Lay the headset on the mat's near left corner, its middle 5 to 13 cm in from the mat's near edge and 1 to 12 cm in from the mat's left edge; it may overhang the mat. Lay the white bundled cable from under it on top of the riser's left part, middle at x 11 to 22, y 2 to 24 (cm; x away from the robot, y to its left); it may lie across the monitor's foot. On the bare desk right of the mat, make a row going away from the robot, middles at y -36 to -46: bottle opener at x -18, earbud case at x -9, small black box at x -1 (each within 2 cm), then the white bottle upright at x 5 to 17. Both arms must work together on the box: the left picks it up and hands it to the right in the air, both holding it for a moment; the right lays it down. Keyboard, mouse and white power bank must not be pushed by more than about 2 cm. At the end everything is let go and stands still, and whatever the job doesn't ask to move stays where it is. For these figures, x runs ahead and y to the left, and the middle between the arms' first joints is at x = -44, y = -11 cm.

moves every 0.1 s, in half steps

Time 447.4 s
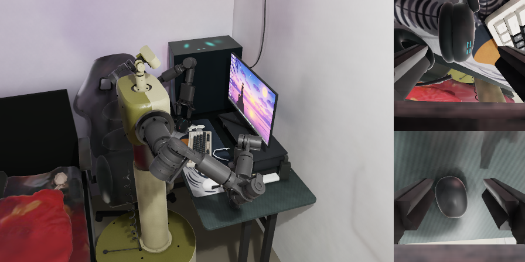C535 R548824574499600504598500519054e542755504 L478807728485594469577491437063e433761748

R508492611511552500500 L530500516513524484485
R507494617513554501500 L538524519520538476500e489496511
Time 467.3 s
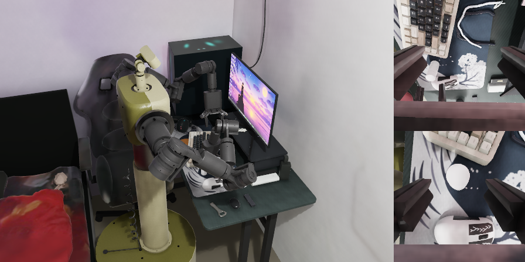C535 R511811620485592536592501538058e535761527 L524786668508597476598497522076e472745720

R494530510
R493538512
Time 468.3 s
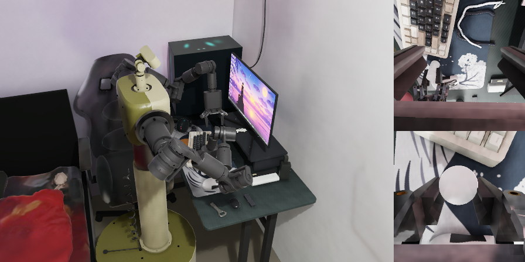C535 R510823624485592536593500538030e531765528 L524786668508597476598497522076e472745720

R500500500500500500471
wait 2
R500486500
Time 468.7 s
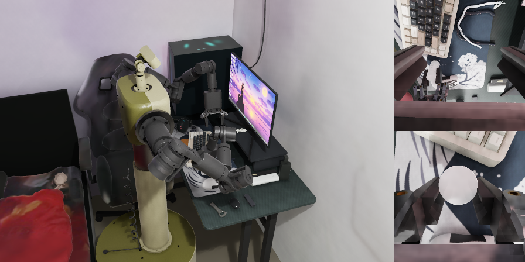C535 R510823624485592536593500538029e531765528 L524786668508597476598497522076e472745720

R500470500
R506444496
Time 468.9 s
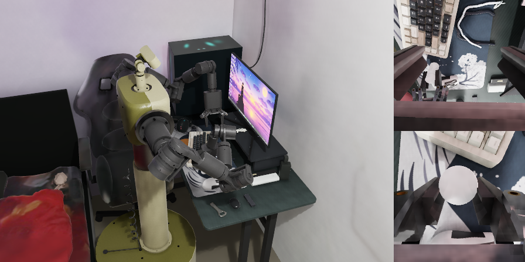C535 R510819623485592535593500537029e532764529 L524786668508597476598497522076e472745720

R514422493
R547444478
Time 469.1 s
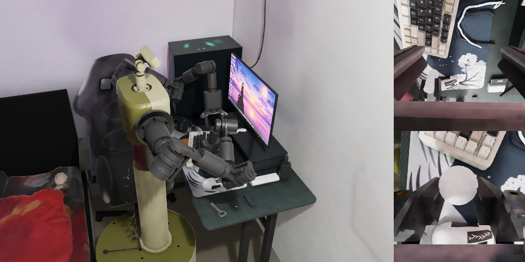C535 R512811622485592536592500538029e535760529 L524786668508597476598497522076e472745720

R575472463
R595488452
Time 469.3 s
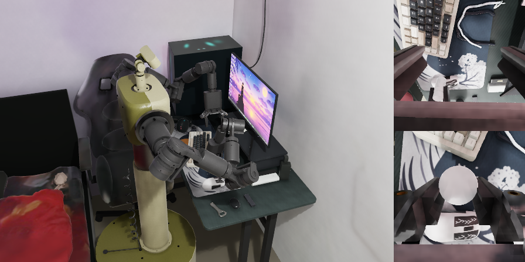C535 R520809618485592536592500539029e538758524 L524786668508597476598497522076e472745720

R606500445
R608502444
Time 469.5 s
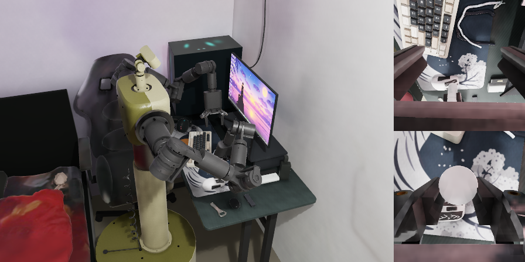C535 R532809612485592536592500539029e541756518 L524786668508597476598497522076e472745720

R606502443
R606500445
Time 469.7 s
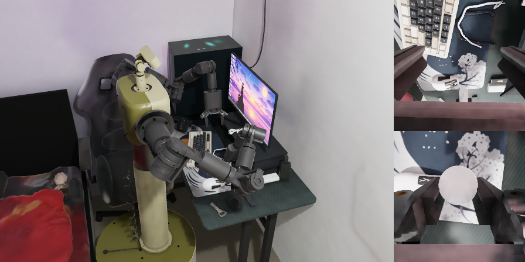C535 R540809608485592536592500539029e543754513 L524786668508597476598497522076e472745720

R606500445e511486466
R606502445e510486474
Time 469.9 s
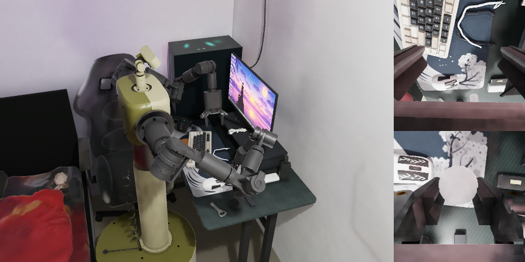C535 R555809601485592536592500539029e544752508 L524786668508597476598497522076e472745720

R604502444
R606500445
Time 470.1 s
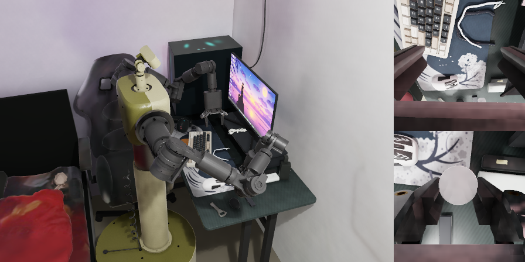C535 R566809594485592536592500539029e546750506 L524786668508597476598497522076e472745720

R606500445
R601500447
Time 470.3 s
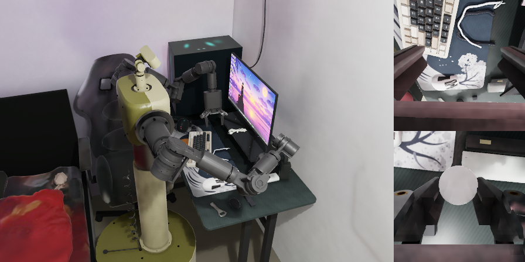C535 R575809590485592536592500539029e547747505 L524786668508597476598497522076e472745720

R595502452
R565528468
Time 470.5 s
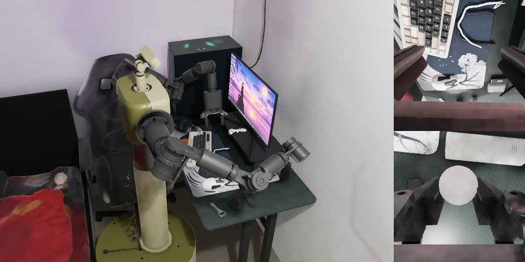C535 R585809584485592536592500538029e549743506 L524786668508597476598497522076e472745720

R537554482
R516558491
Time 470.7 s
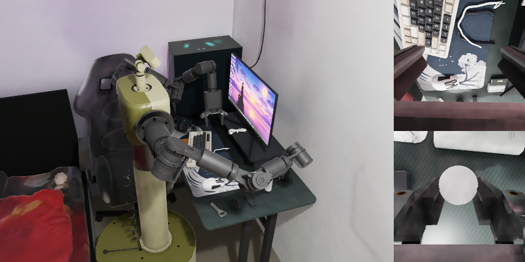C535 R591816582486592536593500537029e548744507 L524786668508597476598497522076e472745720

R503554497
R499538502
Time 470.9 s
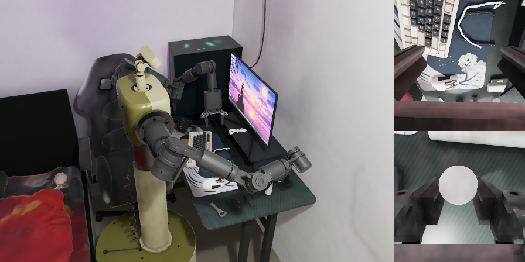C535 R591821582485592536593500537029e548745508 L524786668508597476598497522076e472745720

R500526500
R500514500500500500524
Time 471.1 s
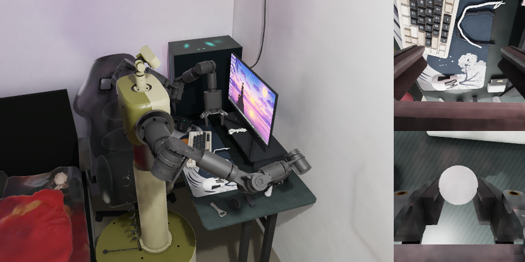C535 R591823582486592536593500537030e547746508 L524786668508597476598497522076e472745720

R500504500500500500524
R498500499500500500522
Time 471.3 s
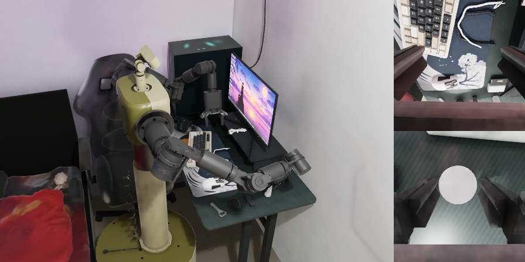C535 R591824582485592536593500537047e547746508 L524786668508597476598497522076e472745720

R500500500500500500508
hold
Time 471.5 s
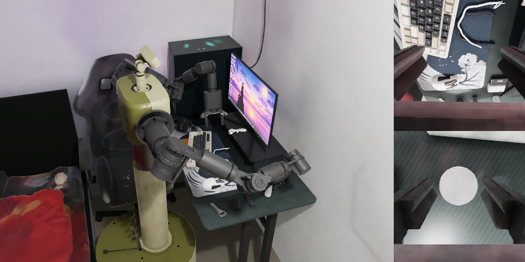C535 R591824582485592536593500537051e547747508 L524786668508597476598497522076e472745720

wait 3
R501484498
R502468494
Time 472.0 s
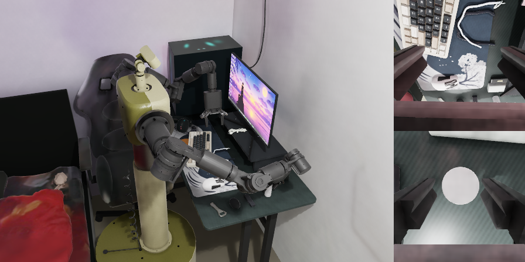C535 R590822582485592536593501538051e548746508 L524786668508597476598497522076e472745720

R501436487500500500527
R502408479500500500527
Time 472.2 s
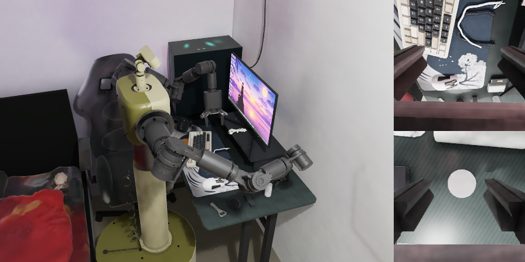C535 R590814580485592536593501538064e549743506 L524786668508597476598497522076e472745720

R493402469500500500520
R482404463500500500506
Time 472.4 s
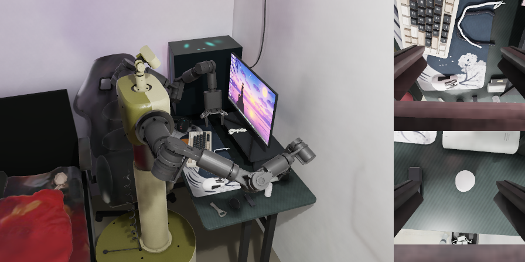C535 R589803577485592536593501538076e550740502 L524786668508597476598497522076e472745720

R483432472
R490460481
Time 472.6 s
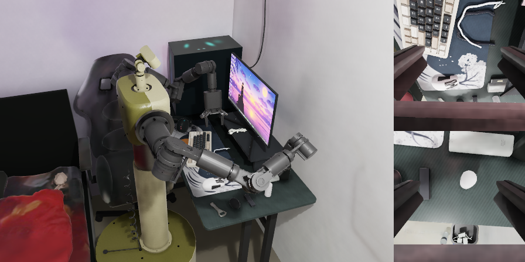C535 R588796574485592536593500538076e550738499 L524786668508597476598497522076e472745720

R497482490
R499498497
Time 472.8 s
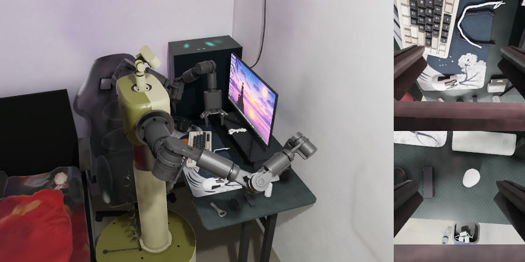C535 R587795573485592536593501538076e550737498 L524786668508597476598497522076e472745720

hold
hold
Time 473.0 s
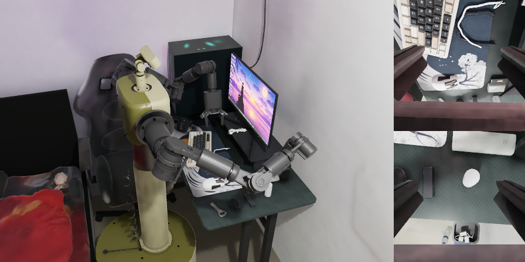C535 R587795573485592536593501538076e550737498 L524786668508597476598497522076e472745720

hold
hold
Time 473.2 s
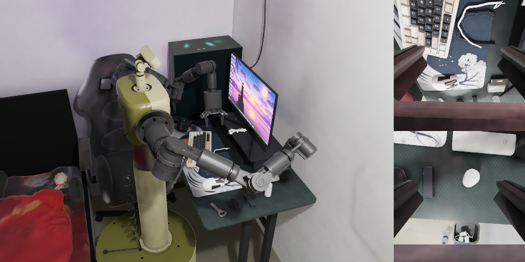C535 R587795573485592536593501538076e550737498 L524786668508597476598497522076e472745720

hold
hold
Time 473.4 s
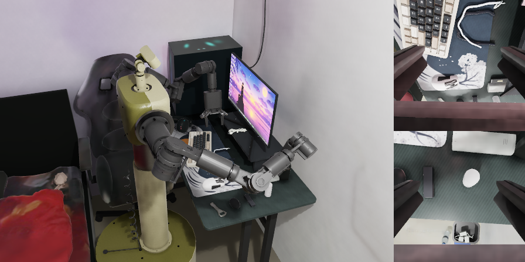C535 R587795573485592536593501538076e550737498 L524786668508597476598497522076e472745720

hold
hold
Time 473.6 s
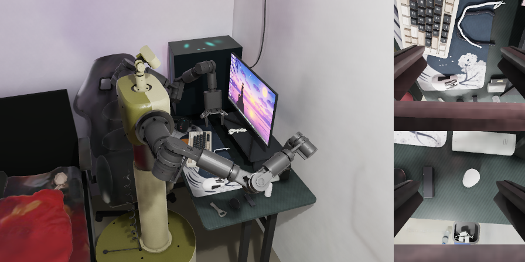C535 R587795573485592536593501538076e550737498 L524786668508597476598497522076e472745720

hold
hold
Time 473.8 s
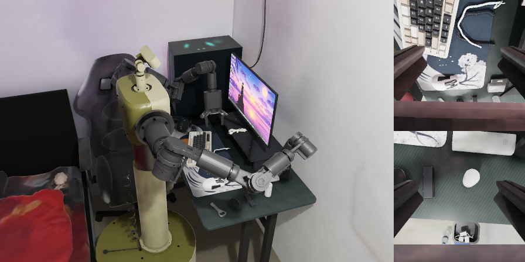C535 R587795573485592536593501538076e550737498 L524786668508597476598497522076e472745720

hold
hold
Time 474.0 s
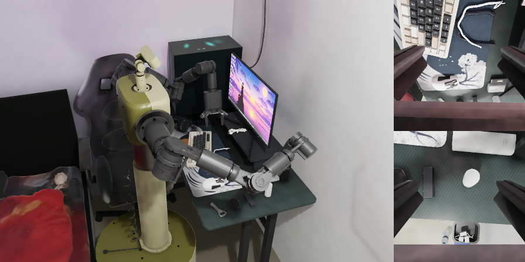C535 R587795573485592536593501538076e550737498 L524786668508597476598497522076e472745720

done
